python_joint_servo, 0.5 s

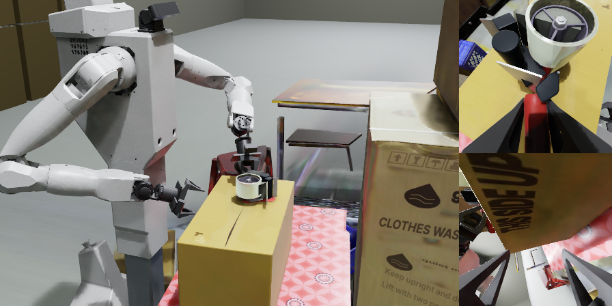R joints 42 -32 20 127 -97 -1 -8, 290 -71 219, 76 55 -36, -28 -22 -93, 89. L joints 52 49 -81 -120 72 44 -17, 469 -12 309, 34 -55 -76, -84 -54 1, 36. Camera 976 -1586 1013, -33 88 -34, 94 35 0
right.servo_j([0.729, -0.557, 0.353, 2.225, -1.701, -0.021, -0.142])
right.gripper.move(0.089)
left.servo_j([0.909, 0.850, -1.405, -2.088, 1.258, 0.763, -0.297])
left.gripper.move(0.036)

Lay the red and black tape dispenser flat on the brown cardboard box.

left.servo_j([0.908, 0.851, -1.406, -2.084, 1.247, 0.762, -0.289])
left.gripper.move(0.055)
